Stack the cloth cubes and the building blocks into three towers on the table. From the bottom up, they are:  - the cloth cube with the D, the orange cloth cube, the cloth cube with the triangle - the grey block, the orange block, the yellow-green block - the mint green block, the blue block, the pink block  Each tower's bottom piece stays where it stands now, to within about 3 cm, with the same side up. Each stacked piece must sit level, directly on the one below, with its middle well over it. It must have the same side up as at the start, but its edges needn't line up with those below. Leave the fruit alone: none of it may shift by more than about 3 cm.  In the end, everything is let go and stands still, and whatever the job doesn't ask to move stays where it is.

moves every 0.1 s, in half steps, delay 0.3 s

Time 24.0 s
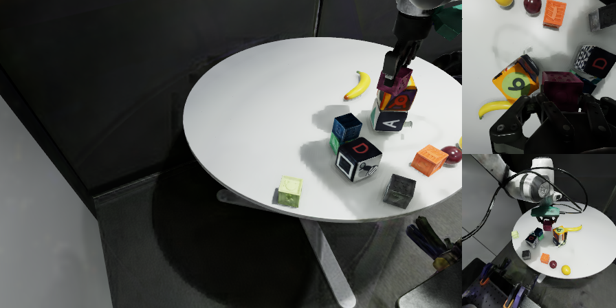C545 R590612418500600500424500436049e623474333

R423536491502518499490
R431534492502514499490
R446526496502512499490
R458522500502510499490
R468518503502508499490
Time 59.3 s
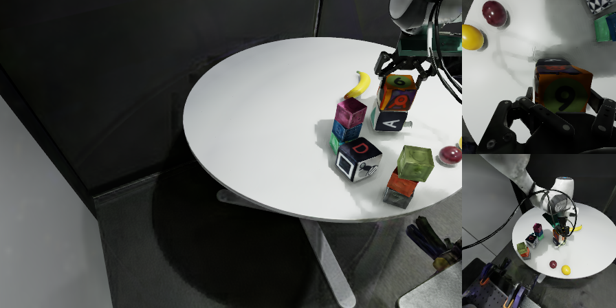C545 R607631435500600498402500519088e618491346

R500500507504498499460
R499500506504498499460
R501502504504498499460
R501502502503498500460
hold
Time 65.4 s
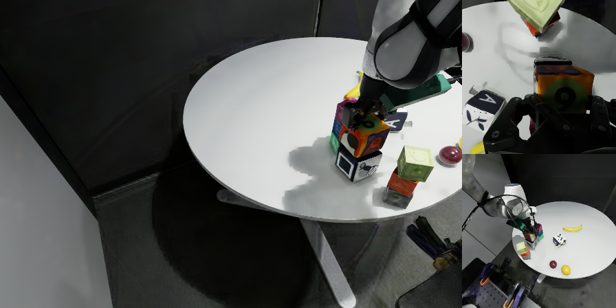C545 R571629391500600500406500466068e608475328

hold
R500504497
R499508496
R499512496
R499514496
R500514497
R500512500
R498508501501500502521
R497506502501500502521
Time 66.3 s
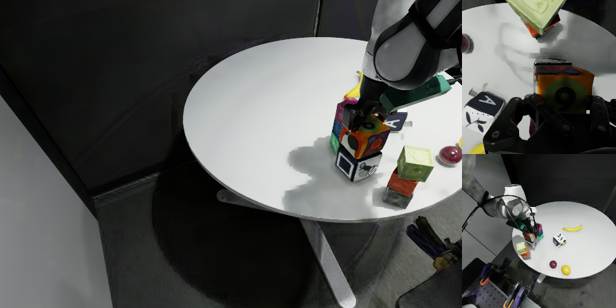C545 R571630390501600500406501466068e608476328

R497504502501500502521
R498502501501500502513
R498498501
R498492501
R500480500
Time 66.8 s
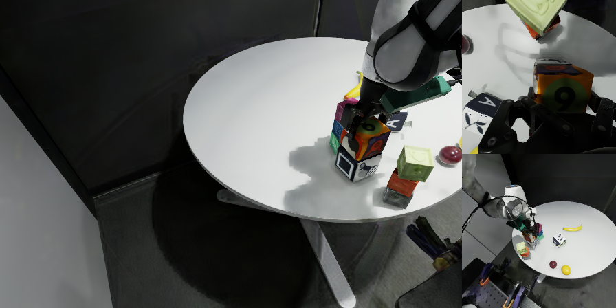C545 R571631390501600499406501466089e608476329

R499468498
R500450497
R504436495
R518420505498506501500
R533408516498512501500
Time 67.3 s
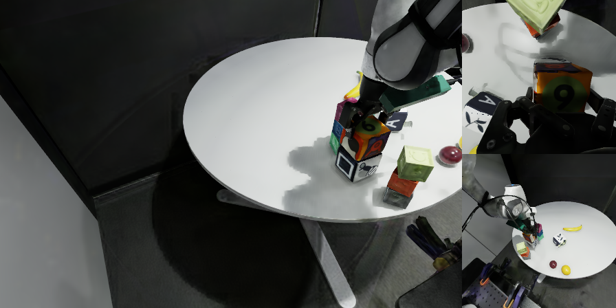C545 R570629391500600500406501466089e609475327

R550418533498518501500
R563434544498522501500
R567460554498524501500
R564480557497524502500
R558500559497522502500
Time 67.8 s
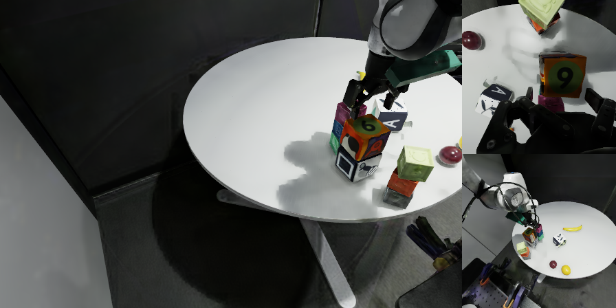C545 R575616397501600501404501472089e613470324

R555512562497522502500
R550530565497522502500
R549542566497522502500
R546552566497524502500
R543556565497524502500
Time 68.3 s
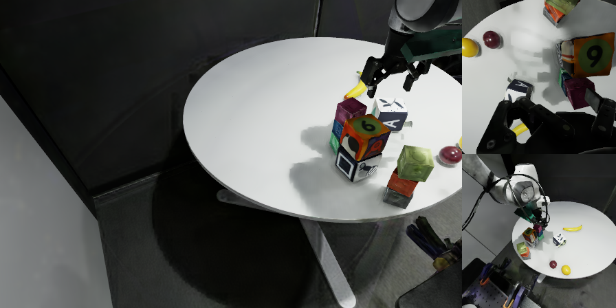C545 R587614408501600501401502485089e617471327

R540560565498524504500
R537562564498524504500
R537566564498524504500
R536568565498522504500
R533570562498522504500
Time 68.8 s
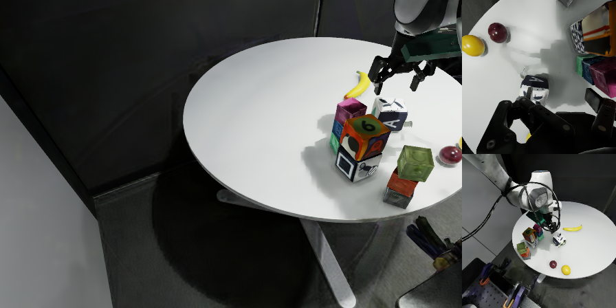C545 R597623419502600501400502498089e617479336

R530568557498522504500
R522556546498518504500
R517550539498514504500
R513542532499512506500
R511536529499510506500
